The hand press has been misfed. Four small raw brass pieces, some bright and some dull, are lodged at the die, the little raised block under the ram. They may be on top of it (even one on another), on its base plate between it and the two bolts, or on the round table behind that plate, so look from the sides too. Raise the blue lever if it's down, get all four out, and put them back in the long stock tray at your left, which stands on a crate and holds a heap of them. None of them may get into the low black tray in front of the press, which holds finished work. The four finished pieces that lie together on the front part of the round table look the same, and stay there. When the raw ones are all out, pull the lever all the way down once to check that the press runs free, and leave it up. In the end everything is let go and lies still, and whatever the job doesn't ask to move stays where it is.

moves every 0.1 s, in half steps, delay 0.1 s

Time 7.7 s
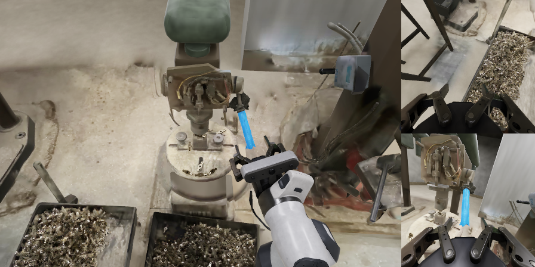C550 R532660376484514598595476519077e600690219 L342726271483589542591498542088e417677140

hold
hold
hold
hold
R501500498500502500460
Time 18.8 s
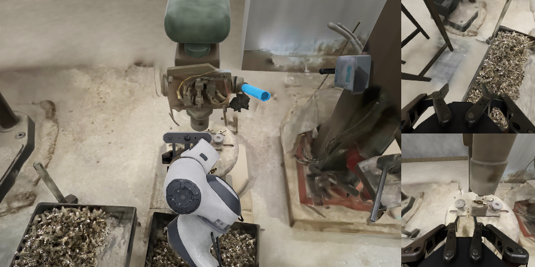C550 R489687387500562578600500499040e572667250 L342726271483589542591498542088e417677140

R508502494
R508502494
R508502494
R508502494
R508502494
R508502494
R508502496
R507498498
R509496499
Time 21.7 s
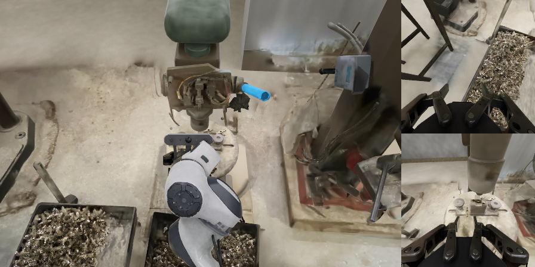C550 R490687386501562579600500499040e573668249 L342726271483589542591498542088e417677140

R501516528
R497516527
R493516525
R492512518
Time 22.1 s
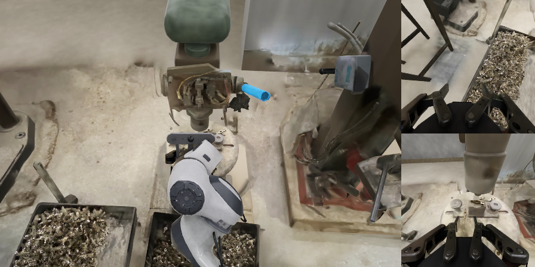C550 R492689389501561579600500498040e572668249 L342726271483589542591498542088e417677140

R491508514
R490504509498498499460
R489504507497498501460
R489504507497498501461
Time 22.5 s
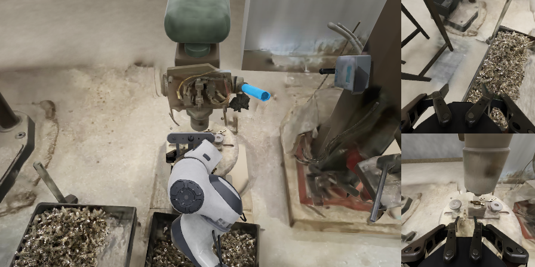C550 R492690390501561579600500498022e571668249 L342726271483589542591498542088e417677140

R489504507497498501477
R489504507498498499493
R489504507498498499493
R491504507497498501493
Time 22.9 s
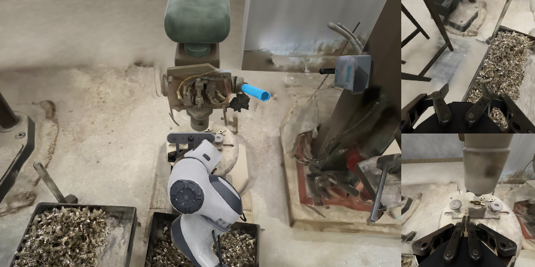C550 R492690390501561579600500498007e571668249 L342726271483589542591498542088e417677140

R491504507
R492504506
R492504506
R492504506
R491500501
R491494497
R491486489
R490478480
R491476478
R493476477
R499482478
R501486484
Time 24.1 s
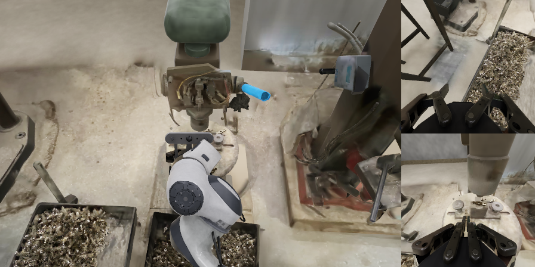C550 R490688389500560580600501500007e572668249 L342726271483589542591498542088e417677140

R503490486
R502492488
R502492488
R502492488
R502492488
R502492488
R501492490
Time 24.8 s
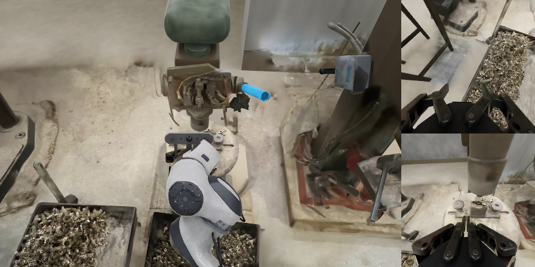C550 R490687388500561579600501499007e572668249 L342726271483589542591498542088e417677140

R501494492
R501498496
hold
hold
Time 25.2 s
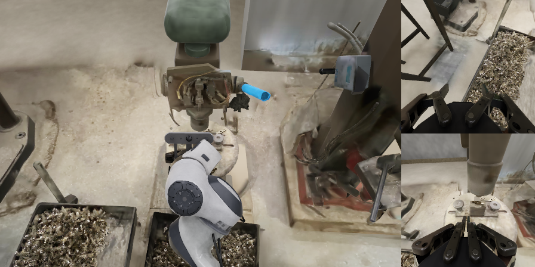C550 R490686387501561579600501499007e573668249 L342726271483589542591498542088e417677140

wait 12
R499498496
R497492490
R495480473
R492466457
R473460448498496499493
R459458448498494499493
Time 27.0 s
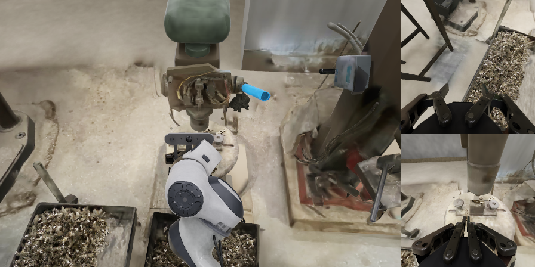C550 R490684383500562578600500499007e574668248 L342726271483589542591498542088e417677140

R431470466496492499493
R412486485492490499493
R382504506487486500493
R361512524485484499493
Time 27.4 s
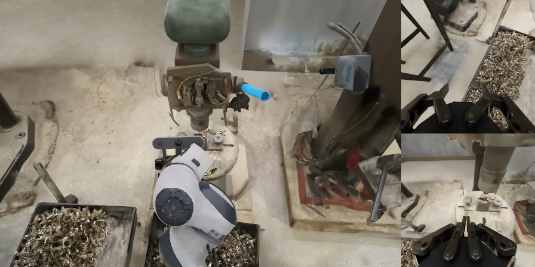C550 R480682377497564577600499504007e571667251 L342726271483589542591498542088e417677140

R347520526483482500493
R344522518480480502493
R350530495478478501493
R357538474479478499493
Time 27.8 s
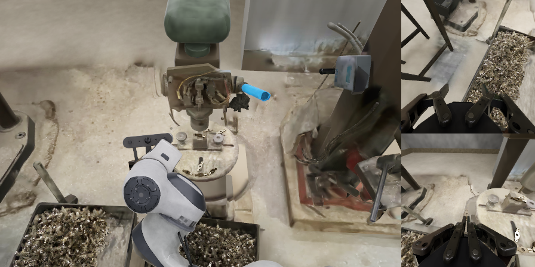C550 R462688380492569572599498512007e563667262 L342726271483589542591498542088e417677140

R370550449479478499493
R382562432482478498493
R396570422484480497493
R406574417485480495493
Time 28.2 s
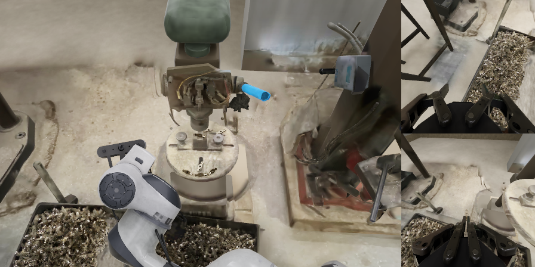C550 R441700371484578560597500526007e555669271 L342726271483589542591498542088e417677140

R410578418487482495493
R410580423489482496493
R412586431491484495493
R412590436491484495493
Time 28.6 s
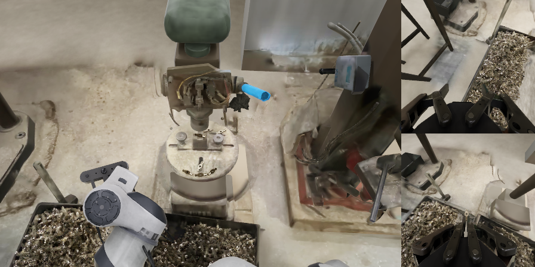C550 R430714357480584550593501536007e552673271 L342726271483589542591498542088e417677140

R422600450495488496493
R433610462497490497493
R448616480500492500493
R458622492504494501493
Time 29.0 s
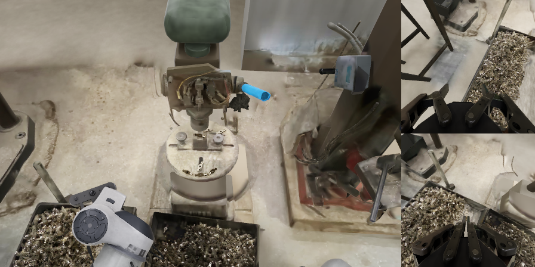C550 R422732348480588544591500542007e547679270 L342726271483589542591498542088e417677140

R472618503
R481612506
R485596506
R486580504
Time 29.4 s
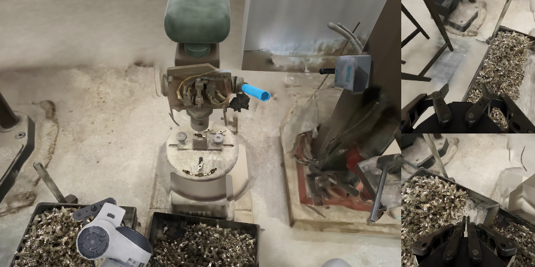C550 R421749348481587544591498543007e543684268 L342726271483589542591498542088e417677140

R485562501
R485550499
R484534499
R484524499
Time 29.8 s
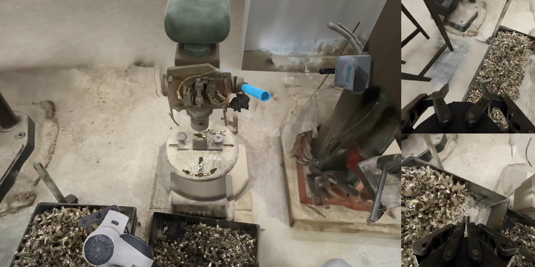C550 R421759349481587545591498542007e541687266 L342726271483589542591498542088e417677140

R484512499
R483506500
R483502500
R483500500
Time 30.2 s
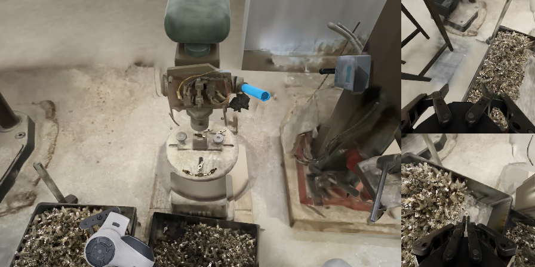C550 R421762349481587545591498542007e541688266 L342726271483589542591498542088e417677140

R483500500501500504514
R483500500501500504512
R485502499501500504512
R485502501
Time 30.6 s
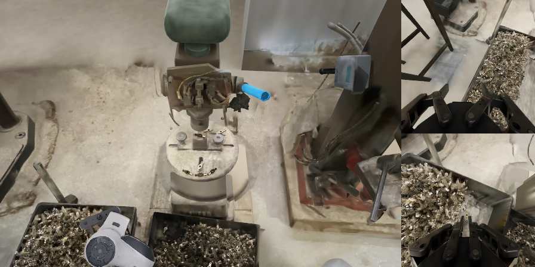C550 R421761349480587545591499542019e541688266 L342726271483589542591498542088e417677140

R485502499
R487502500
R487502500
R487502502
R487502500
R487502500
R487502500
R487502500
R487502500
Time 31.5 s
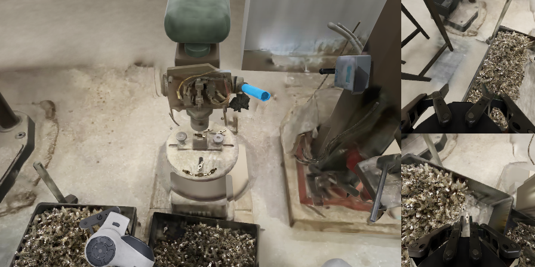C550 R420761348480587544591499542019e541688266 L342726271483589542591498542088e417677140

R489502501
R491502501
R493500502
R495498502
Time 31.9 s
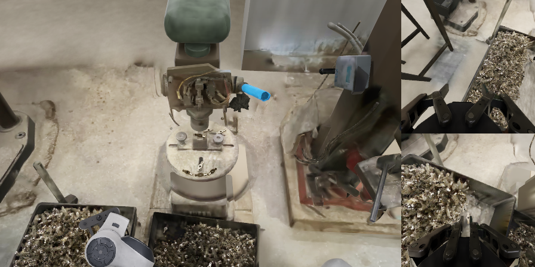C550 R419762349479587545590500543019e541689266 L342726271483589542591498542088e417677140

R496496501
R496496501
R496496499
R496496499
R496498499
R496498499
R496498499
R496498499
R496498499
hold
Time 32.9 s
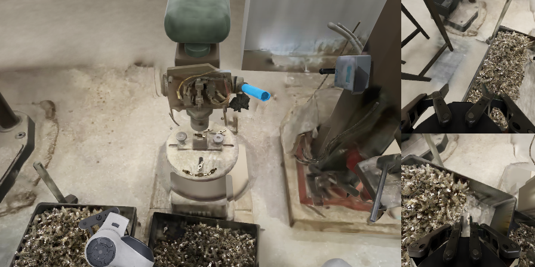C550 R419762349479587545590500543019e540689266 L342726271483589542591498542088e417677140

hold
hold
hold
hold
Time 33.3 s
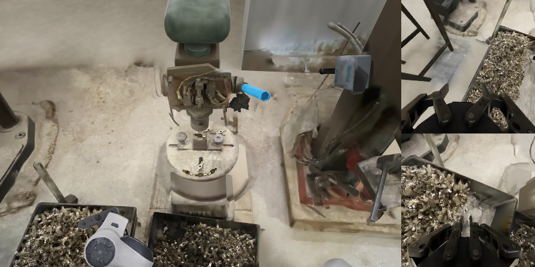C550 R418762349478587545590500543019e540689266 L342726271483589542591498542088e417677140

hold
R503492499
R503484499
R503460499
R504438499
R510406501
R514380503500502500500
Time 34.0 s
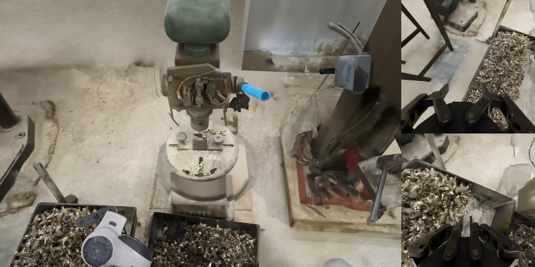C550 R417756349478586546590500543019e541688267 L342726271483589542591498542088e417677140

R530358504504504499540
R546346507506506500540
R569346513513510500540
R586352519516514501528
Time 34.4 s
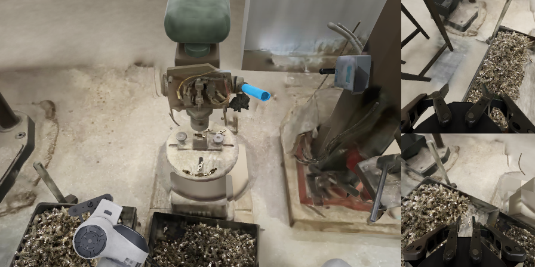C550 R419735351478584549591500541046e544685266 L342726271483589542591498542088e417677140

R605368526520520505514
R622384534520524505500
R633398537521526505500
R638404541521526505500
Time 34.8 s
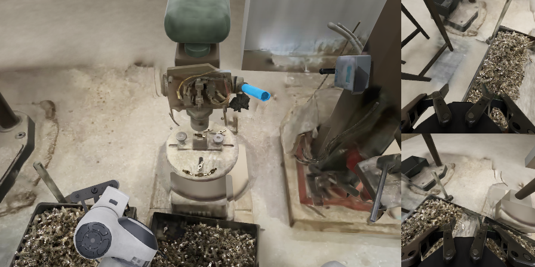C550 R430712355479576562595499532060e551679260 L342726271483589542591498542088e417677140

R639410544521526505500
R637412549521526505500
R639420556526528505500
R641428563529530502500
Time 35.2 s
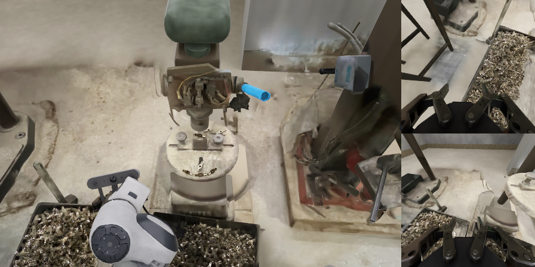C550 R445694359484568571598501522060e558676252 L342726271483589542591498542088e417677140

R643438570534532501500
R643446575536534500500
R647454578541534497500
R648460581542536495500
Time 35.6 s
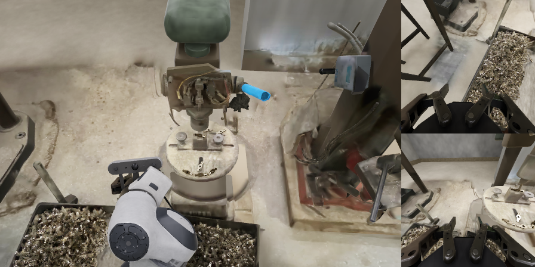C550 R459683366490559580599501511060e562677247 L342726271483589542591498542088e417677140

R652466582542536495500
R654470581542538495500
R657470579542536495500
R657470579542536495500
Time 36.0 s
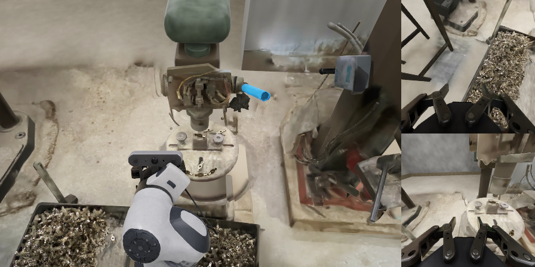C550 R476675377504542591600500495060e560685241 L342726271483589542591498542088e417677140

R644478579538532494500
R633488582532530494500
R611502578523524493500
R592514576516518495500
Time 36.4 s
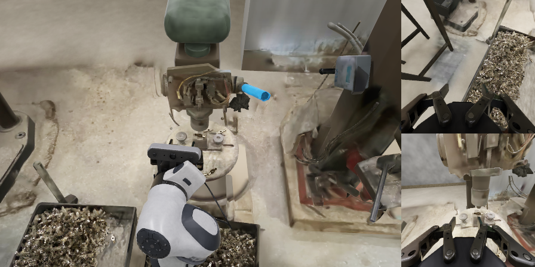C550 R489672386515529594599501484060e556691239 L342726271483589542591498542088e417677140

R578520569512514496500
R565528563508510496500
R556532551506508496500
R553532542504508495500
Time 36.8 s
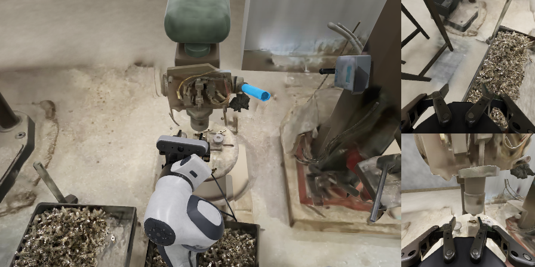C550 R493672393517525595598502482060e553693241 L342726271483589542591498542088e417677140

R548528531503508497500
R547524523503508497500
R546520520503508497500
R547520518503506497500
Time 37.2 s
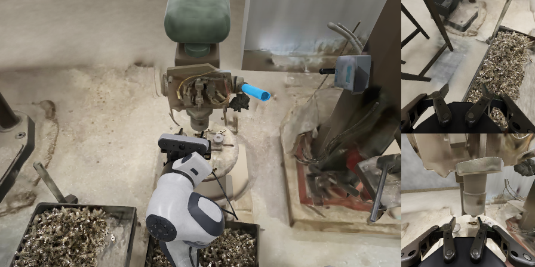C550 R493673395518525595598502481060e552694242 L342726271483589542591498542088e417677140

R547520518503506497500
R547520518501506496500
R547522518501508496500
R547522518501508496500
R547522518501508496500
R547522518501508496500
R547522518501508496500
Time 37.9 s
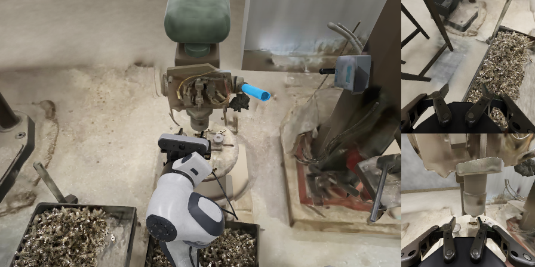C550 R493673395518525595598502481060e552694242 L342726271483589542591498542088e417677140

R543518517501506496500
R530514510
R516508503
R507504498
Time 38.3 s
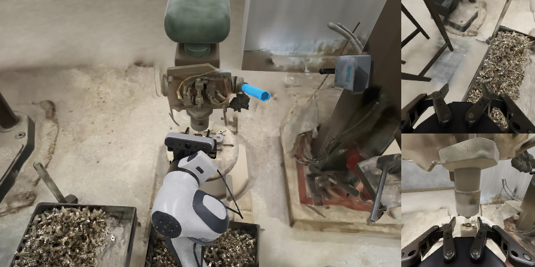C550 R498675398521525595598500479060e552694242 L342726271483589542591498542088e417677140

R504502495
R504502495
R504502495
R506502496
R505502498
R505502498
R503502497
R503502497
R503502497
R503502497
R506504496
R508504494
R506504494500500500481
R506502496502500501481
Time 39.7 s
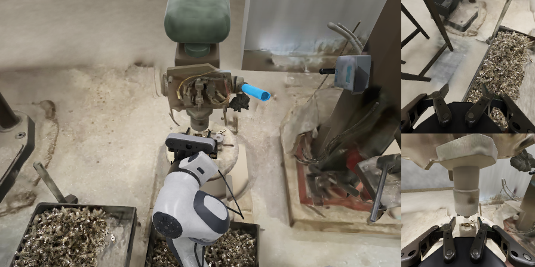C550 R499676397521524595598500479060e552694241 L342726271483589542591498542088e417677140

R503500497502500501481
R505498498
R505498498
R503498497
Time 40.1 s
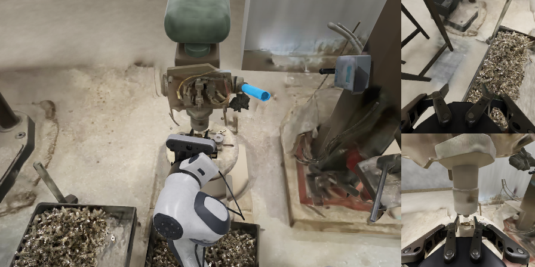C550 R499676397521524595598501479041e552694241 L342726271483589542591498542088e417677140

R503498497
R503498497
R503498497
R503498499
R503498499
R504504499
R504508499
R503512499
R501516498
R501516498
R498518499
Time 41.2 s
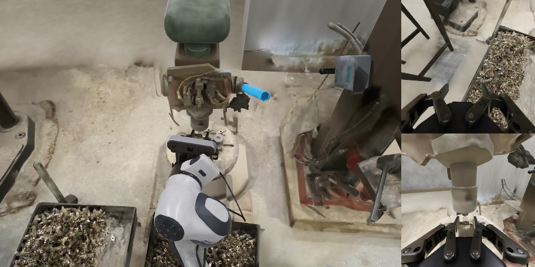C550 R499677397521523595598501479041e552695240 L342726271483589542591498542088e417677140

R498518499
R498518499
R498518499496500499460
R498518499496500499460
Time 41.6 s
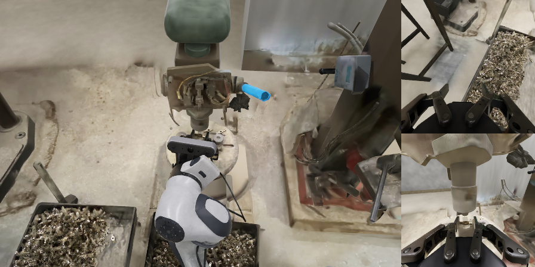C550 R499677397521522595598501479041e552696240 L342726271483589542591498542088e417677140

R498518499496500499460
R498518499496500501465
R498518499496500501465
R498518499496500501465
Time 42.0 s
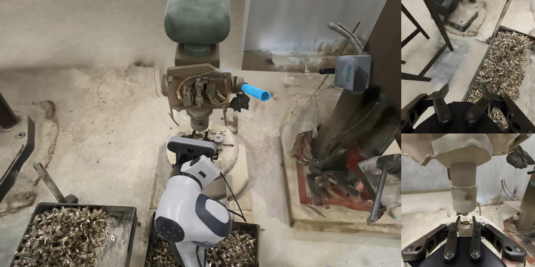C550 R500677397521522595598501478035e552696240 L342726271483589542591498542088e417677140

R498518499
R498518499
R498518499
R498518499
R498512499
R497504501
R497492501
R496478501
R496474501
R496468501
R495468502
R495470502
R494474504
R494476504
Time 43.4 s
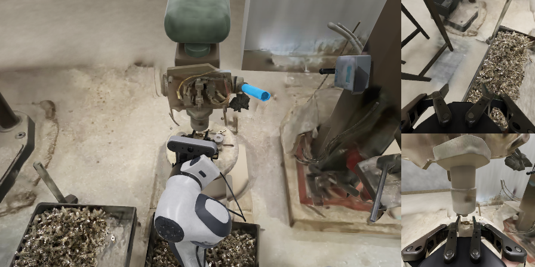C550 R500676397521522595598501478035e552696240 L342726271483589542591498542088e417677140

R494476504
R494476504
R494476504
R496478507
R495486509
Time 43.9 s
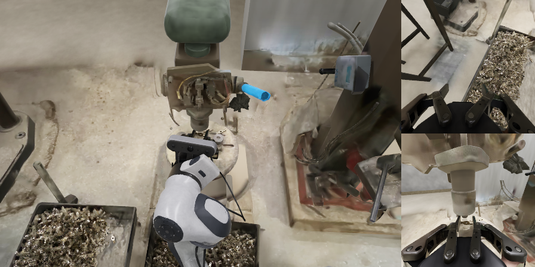C550 R499674396521522595597501478035e552695240 L342726271483589542591498542088e417677140

R496494511
R497500509
R497502508
R497502508
